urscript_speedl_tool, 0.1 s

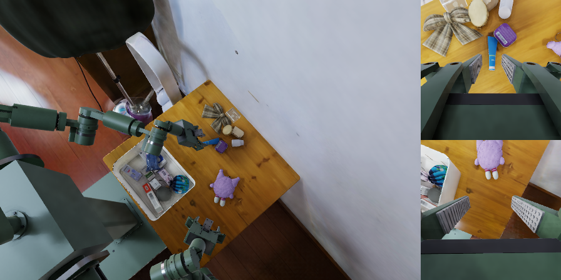R -7 1067 -27, 11 97 23, 90 0 -43, 78. L -28 1178 337, 39 91 10, 24 0 -97, 39. Camera 1239, 0 96 28, 100 0 0

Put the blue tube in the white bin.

speedl(in_tool([0.000, 0.000, 0.000, 0.00, 0.00, 0.00]), a=5) # right
rq_move(18) # right
speedl(in_tool([-0.023, 0.001, 0.129, 0.00, 0.00, 0.00]), a=5) # left
rq_move(142) # left
